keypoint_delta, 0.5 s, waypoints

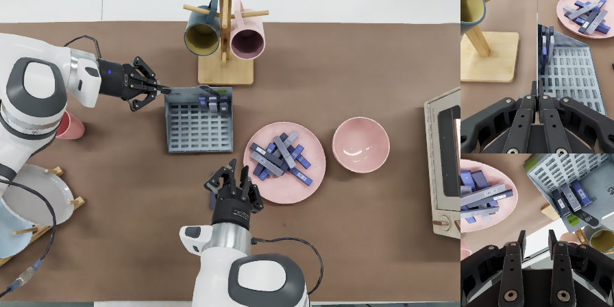R 20 682 49, 13 62 77, -82 -38 44, 32. L -160 722 243, 77 63 1, 2 0 -100, 3. Camera 854, 0 99 12, 100 0 0

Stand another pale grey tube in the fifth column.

R556487522465550440522538470 L498504500498502503498502494
